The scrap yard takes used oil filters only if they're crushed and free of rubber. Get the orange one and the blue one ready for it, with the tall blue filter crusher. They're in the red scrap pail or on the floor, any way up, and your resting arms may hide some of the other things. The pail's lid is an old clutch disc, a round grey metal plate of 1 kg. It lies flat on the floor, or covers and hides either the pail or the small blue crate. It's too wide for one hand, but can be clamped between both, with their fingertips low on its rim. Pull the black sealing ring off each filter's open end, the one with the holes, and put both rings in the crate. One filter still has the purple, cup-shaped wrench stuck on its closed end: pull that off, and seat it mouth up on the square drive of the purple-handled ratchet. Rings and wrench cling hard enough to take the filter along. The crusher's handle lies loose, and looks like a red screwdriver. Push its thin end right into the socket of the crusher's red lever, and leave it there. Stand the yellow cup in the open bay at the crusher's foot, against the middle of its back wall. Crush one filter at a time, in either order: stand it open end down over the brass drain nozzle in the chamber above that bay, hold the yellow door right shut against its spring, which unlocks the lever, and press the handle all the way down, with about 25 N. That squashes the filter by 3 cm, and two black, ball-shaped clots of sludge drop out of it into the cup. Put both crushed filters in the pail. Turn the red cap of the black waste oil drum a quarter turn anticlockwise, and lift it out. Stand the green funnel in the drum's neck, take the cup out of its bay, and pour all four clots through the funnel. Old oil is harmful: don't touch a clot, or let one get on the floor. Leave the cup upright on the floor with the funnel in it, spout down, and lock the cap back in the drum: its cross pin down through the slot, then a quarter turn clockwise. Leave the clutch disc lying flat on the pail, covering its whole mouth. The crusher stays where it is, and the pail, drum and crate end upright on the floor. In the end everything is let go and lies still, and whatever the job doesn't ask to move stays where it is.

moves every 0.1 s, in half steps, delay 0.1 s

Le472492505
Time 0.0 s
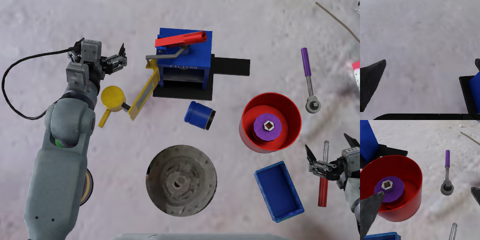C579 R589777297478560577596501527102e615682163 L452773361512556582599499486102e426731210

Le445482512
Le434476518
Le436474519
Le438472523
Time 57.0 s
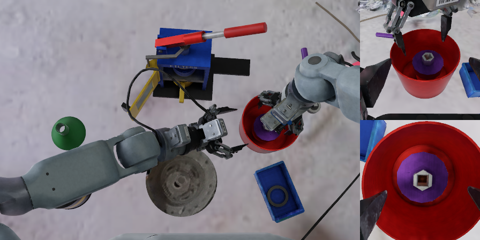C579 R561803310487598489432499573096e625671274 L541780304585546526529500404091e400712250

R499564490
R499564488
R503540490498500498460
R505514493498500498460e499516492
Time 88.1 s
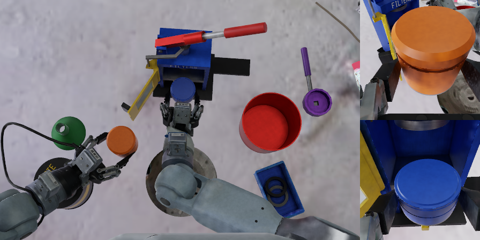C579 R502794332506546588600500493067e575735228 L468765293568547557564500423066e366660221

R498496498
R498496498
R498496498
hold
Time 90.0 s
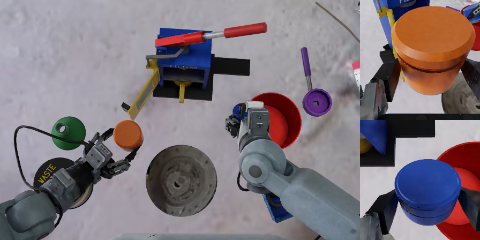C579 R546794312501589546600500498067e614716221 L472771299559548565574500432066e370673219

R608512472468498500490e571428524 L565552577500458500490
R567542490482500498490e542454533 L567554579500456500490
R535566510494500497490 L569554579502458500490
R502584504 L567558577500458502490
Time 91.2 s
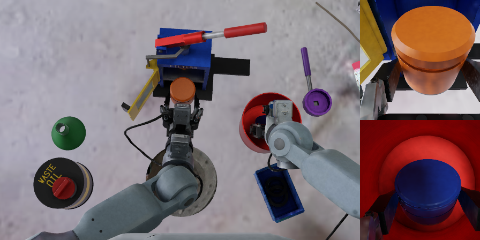C579 R563824311500596528600500499067e619711232 L502796332505548588600502493066e424732221

R504502500 L500498504
L500498504
hold
hold
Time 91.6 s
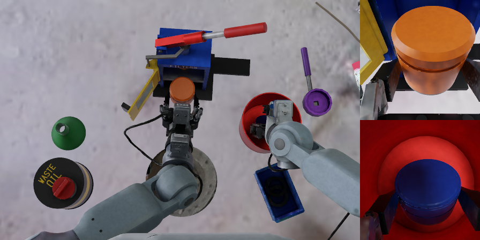C579 R563824311501596528600500499067e620711232 L501796332505548588600502493066e425732221

hold
hold
R500500500500500500514 L501500528
R500500500500500500509 L504498554
R500500500500500500507 L499488566
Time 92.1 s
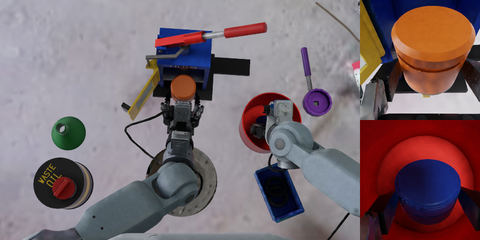C579 R563824311501596528600499499074e620710233 L502796337505548588600502493066e426732224

Re506490519 L501486558
R500486498e514482521 L502492556
R504470498 L503498560
R497442492 L499504544e505496542
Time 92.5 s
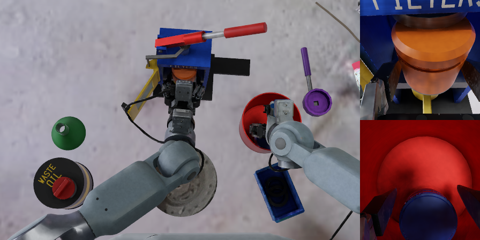C579 R564822311501596528600499499075e622707234 L503794349506548588600501493066e429732231

R494420487 L497508527e500496532
R494414487 L501514510
R492418485e533456506 L500516504
R495442489e525464511 L502514502
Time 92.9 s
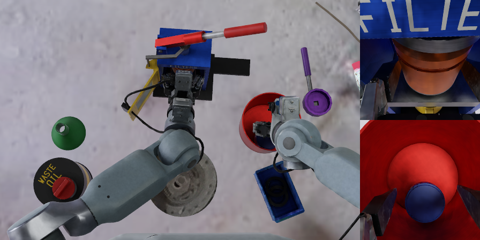C579 R563805308501596527600499498075e627702233 L503796353505547588600502493066e430732235

R496462496 L500512502
R495484494 L500510500
R498496496 L500504500e495496511
R502500496 Le495496509
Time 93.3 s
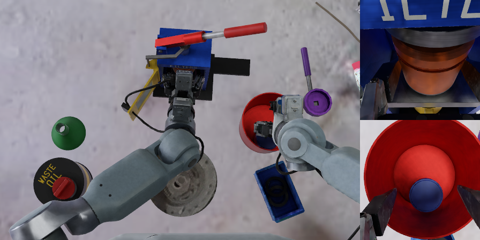C579 R563801308501596528600499499075e630698234 L503797354505547588600502493066e430732236

R502500496
hold
hold
hold
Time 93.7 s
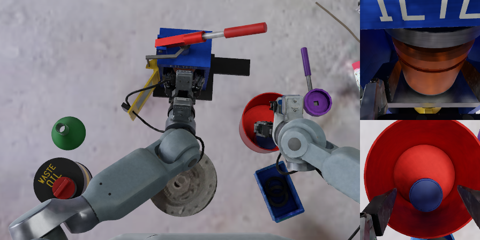C579 R563801308501596528600500499075e630698234 L503797354505548588600502493066e430732237

hold
hold
hold
R489490505502500500460 L500502498498500500514
R475482509504498502460 L500502498498500500509
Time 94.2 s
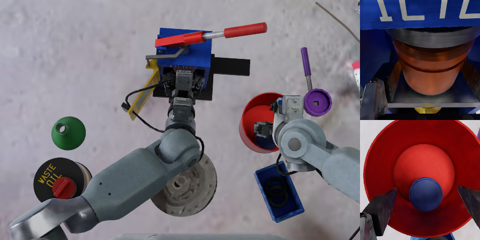C579 R563800308502596528600499499064e629699234 L503797354505548588600502493066e430732237

R440460521511492505460 L500502498498500500506
R423442531517488506460
R403428535519488510467e483512532 L498500486
R401426535519488508481e478514539 L497498470
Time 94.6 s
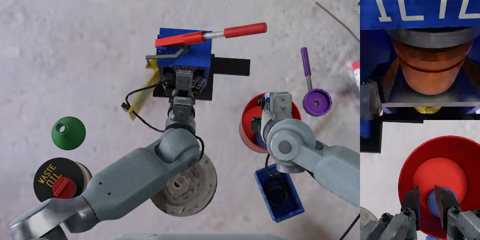C579 R549790313496593538600503505002e627701238 L503796353505548588600502493074e429732236

R398420538519486508500 L497496434500500498460
R400420538519486508500 L500492407500500498460e461494460
R406416539521486508500 L492460412504512496460e425476464
R408414537521488508500 L493422434511524491460
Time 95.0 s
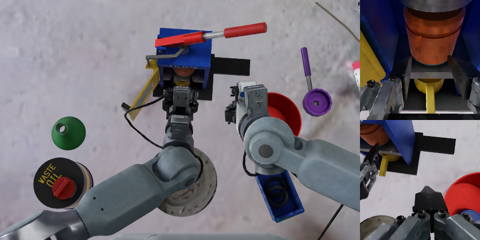C579 R529773321487586549599506515000e621705246 L501793339508547588600501490032e419728230

R413410536521488506500 L482390466519532486468
R415408536521488506500e463504561 L484380480518540484483
R426402541523490503500e463496569 L467402494515544488500
R433398544522490500500 L462424498513546490500
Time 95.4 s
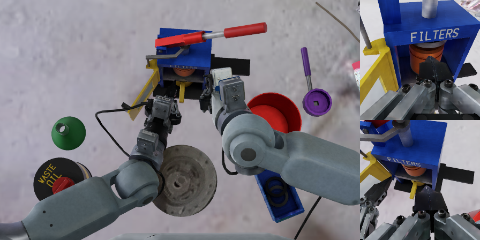C579 R513755329481577561597506523000e613708256 L497772334537534586593493463000e396714228

R458396555527492493500 L448460504509548495500
R481396567531494488500 L444488504504548498500
R526414572532498478500e504450556 L432506508500546504500
R561428574531500472500e527432547 L428510508500546504500
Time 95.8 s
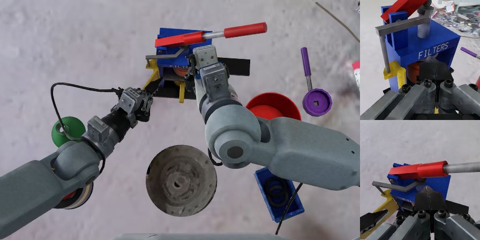C579 R510735342485565575596492526000e610704266 L487767332568529567572492431000e381696231

R588446570528502467500 L425510511499546506500
R598460565526504467500 L421516509497546508500
R590476552521504471500 L424530509499546510500
R581484543517502474500e540442501 L428550506500544514500
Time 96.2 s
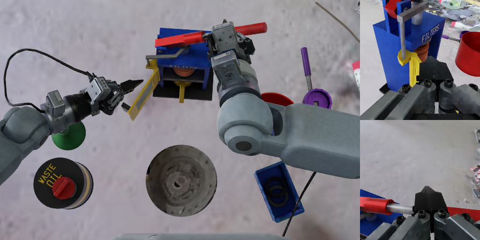C579 R527726354498552585593469521000e615694270 L476769331585532542546492412000e378690237

R554490528510500483500e529446509 L450592500500538516500
R534492520507502487500 L468622498502532516500
R513496509503500494500 L490638485502526514500
R504502504 L498634484504518514500
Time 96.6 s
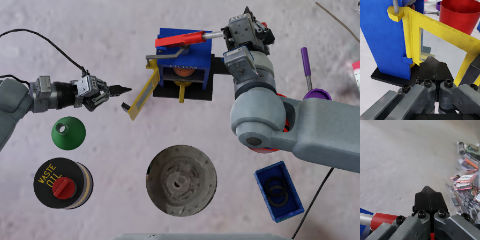C579 R537723359505546589588457518000e621685270 L469790329590541515517498401000e387699249

Re504474514 L525586473501506510500
Re502470520 L548538464
R502498504 L572508460500488500500
L582502461498480498500
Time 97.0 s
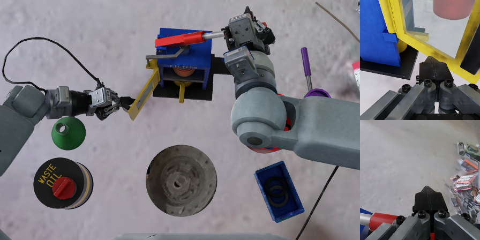C579 R537723359504546589588456518000e621682272 L475802326588546516518501402000e393705251

L592500463498480496500
Re500474516 L600498477498480496500
Re500470518 L598496497498480496500
R502496502 L596492513500480496500
